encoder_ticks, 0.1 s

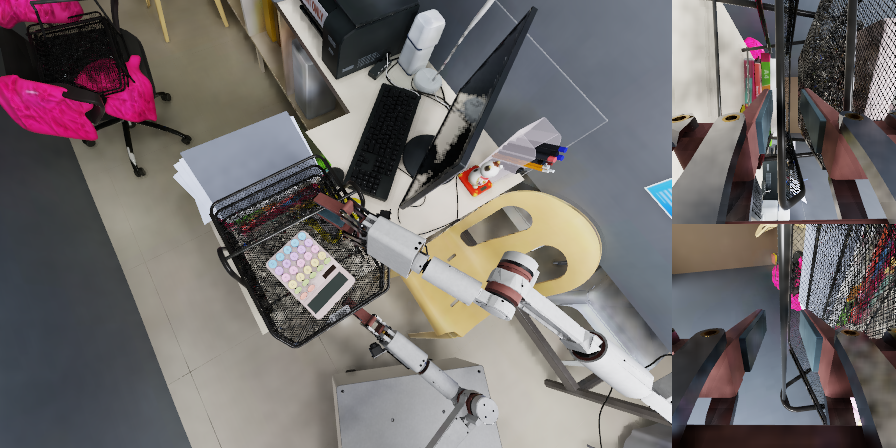R joints 155 -112 -140 -42 32 28 102, 721 310 303, 65 71 -29, -28 -13 -95, 31. L joints -86 -101 146 -79 -80 -102 -5, 544 259 128, 71 71 1, -2 0 100, 26. Torso joints 563. Base. Head 20 38. Camera 536 353 796, 29 -12 -95, -11 -99 9
3815,773,455,1572,2413,2361,3209,31,1068,896,3712,1149,1133,886,1996,26,563,0,0,2048,2276,2480

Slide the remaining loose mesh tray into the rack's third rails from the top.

3815,773,455,1572,2413,2362,3209,42,1068,896,3712,1146,1132,887,1995,30,563,0,0,2048,2275,2479
